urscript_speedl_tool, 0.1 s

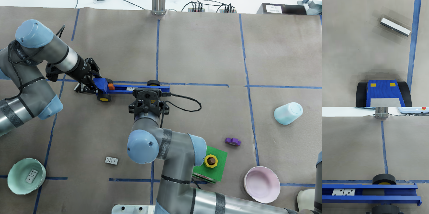R -30 721 292, 3 72 69, 100 0 -3, 41. L -227 735 360, 34 94 -3, 3 2 100, 47. Camera 807, 1 94 35, 100 -1 0

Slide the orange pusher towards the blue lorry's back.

speedl(in_tool([0.101, -0.084, -0.018, 0.21, -0.20, -0.36]), a=5) # right
rq_move(183) # right
speedl(in_tool([0.000, 0.000, 0.000, 0.00, 0.00, 0.00]), a=5) # left
rq_move(237) # left
